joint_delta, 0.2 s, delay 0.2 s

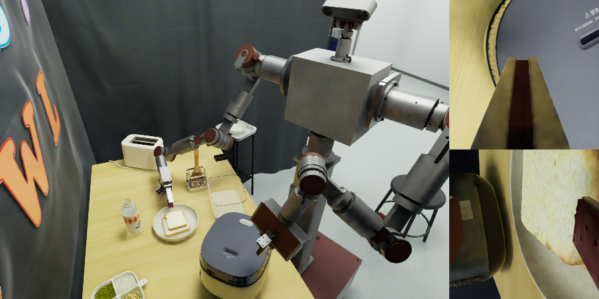R joints 129 -86 2 -46 2 108 -48, 506 -418 87, 38 85 -37, -11 -35 -93, 50. L joints -124 -94 137 -105 -23 108 -55, 525 125 296, 23 -26 -94, -9 -97 24, 0. Torso joints 140. Base. Camera 949 413 1010, -57 -60 -56, -72 69 0

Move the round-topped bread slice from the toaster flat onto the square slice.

R506492491451506539513499 B500500500
